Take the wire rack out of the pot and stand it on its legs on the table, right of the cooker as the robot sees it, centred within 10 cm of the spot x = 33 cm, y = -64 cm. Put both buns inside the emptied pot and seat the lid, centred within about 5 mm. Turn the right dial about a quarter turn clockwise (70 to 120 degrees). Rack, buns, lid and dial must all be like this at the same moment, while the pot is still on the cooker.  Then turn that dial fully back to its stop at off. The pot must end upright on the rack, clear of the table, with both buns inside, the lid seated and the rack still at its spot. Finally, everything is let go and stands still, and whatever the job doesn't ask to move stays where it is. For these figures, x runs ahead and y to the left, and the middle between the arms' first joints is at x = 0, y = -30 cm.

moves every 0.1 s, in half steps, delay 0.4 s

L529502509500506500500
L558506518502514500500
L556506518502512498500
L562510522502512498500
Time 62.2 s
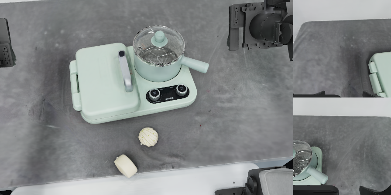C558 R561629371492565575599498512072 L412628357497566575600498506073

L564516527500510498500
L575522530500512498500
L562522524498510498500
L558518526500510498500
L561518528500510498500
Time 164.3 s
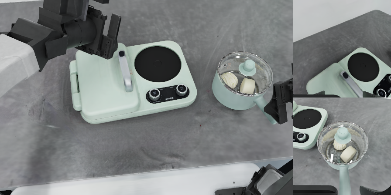C558 R586652338469566568591500542074 L474631375542557571587497451074

done
